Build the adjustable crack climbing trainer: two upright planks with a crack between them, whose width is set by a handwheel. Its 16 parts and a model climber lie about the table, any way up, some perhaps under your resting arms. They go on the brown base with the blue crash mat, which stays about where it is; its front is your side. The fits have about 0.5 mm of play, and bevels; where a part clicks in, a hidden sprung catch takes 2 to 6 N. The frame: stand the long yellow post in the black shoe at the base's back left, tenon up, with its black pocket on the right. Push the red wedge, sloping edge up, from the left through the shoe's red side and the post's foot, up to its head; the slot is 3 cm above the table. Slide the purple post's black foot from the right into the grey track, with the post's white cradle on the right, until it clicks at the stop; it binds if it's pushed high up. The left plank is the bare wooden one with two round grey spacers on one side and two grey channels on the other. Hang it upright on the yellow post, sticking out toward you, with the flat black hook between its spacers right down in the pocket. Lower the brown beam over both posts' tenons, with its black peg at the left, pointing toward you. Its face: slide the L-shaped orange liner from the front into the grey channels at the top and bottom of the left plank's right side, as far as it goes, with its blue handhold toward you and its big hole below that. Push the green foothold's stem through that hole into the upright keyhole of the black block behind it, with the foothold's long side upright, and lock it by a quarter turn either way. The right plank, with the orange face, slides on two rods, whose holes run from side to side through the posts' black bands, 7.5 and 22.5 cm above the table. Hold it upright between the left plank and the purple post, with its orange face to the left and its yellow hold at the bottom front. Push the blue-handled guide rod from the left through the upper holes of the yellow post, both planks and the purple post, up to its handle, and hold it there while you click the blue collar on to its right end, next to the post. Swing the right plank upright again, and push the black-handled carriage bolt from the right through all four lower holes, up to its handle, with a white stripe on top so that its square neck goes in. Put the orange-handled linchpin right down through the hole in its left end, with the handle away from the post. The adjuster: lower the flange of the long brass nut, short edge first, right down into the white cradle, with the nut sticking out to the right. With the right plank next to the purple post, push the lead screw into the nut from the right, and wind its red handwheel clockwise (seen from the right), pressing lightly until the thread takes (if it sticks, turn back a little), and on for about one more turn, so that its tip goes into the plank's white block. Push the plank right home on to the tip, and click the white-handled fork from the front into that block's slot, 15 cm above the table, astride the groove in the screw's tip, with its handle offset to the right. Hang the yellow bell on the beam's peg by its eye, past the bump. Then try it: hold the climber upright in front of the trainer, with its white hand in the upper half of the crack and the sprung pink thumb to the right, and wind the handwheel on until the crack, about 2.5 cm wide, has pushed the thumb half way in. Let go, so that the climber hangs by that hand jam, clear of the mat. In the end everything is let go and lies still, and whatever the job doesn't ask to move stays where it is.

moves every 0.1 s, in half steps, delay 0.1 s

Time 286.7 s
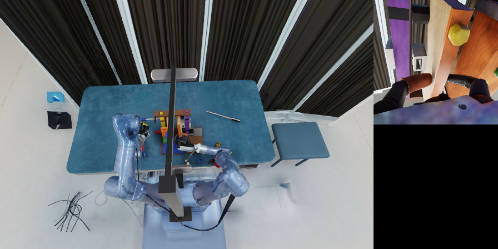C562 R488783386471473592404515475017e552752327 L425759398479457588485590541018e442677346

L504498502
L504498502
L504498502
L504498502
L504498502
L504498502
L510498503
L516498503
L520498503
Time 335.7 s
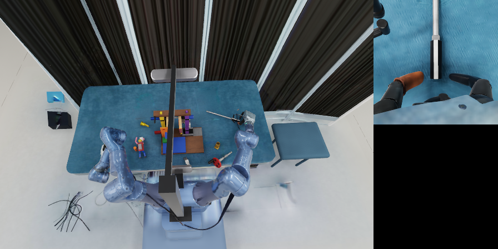C562 R593814425454588513537506593037e573719345 L389766374528464589451574545028e417708346

R496510502
R496508500
R498504500500502502464
R500502500500502502464
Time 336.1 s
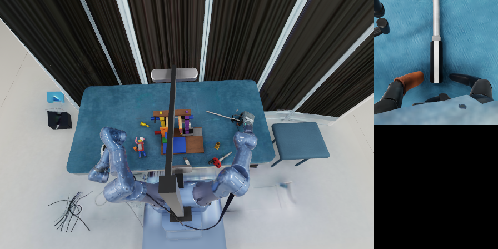C562 R592816425454588513538506592017e573721345 L389766374528464589451574545028e417708346

R500500502500500500488
R500500502500500500488
R500500500500500500488
R500492500
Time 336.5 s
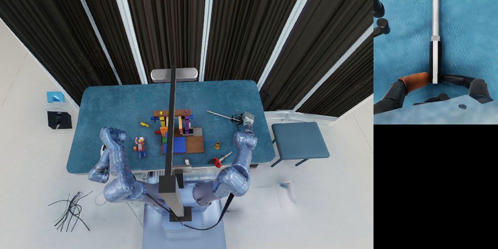C562 R592816425454588513538507592017e573720345 L389766374528464589451574545028e417708346

R500484500
R502468504
R502452508
R501462512
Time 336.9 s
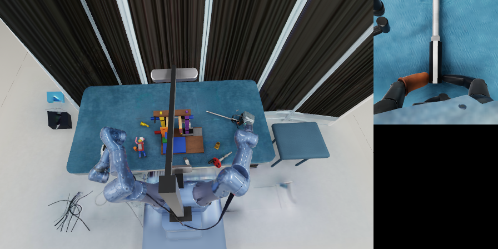C562 R592812424454588511538508592017e573717346 L389766374528464589451574545028e417708346

R501482510
R500496504
R500496504
R500496504
R500496504
R502496502
R502496502
hold
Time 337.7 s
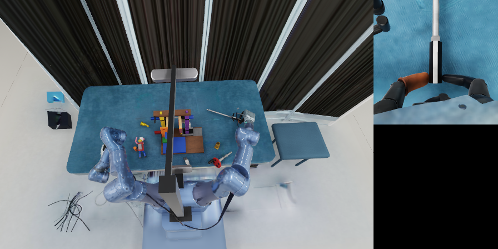C562 R592810425454588513538507592017e573713347 L389766374528464589451574545028e417708346

hold
hold
R498484498500498500490
R496468496502496500490
R485454485504486500490
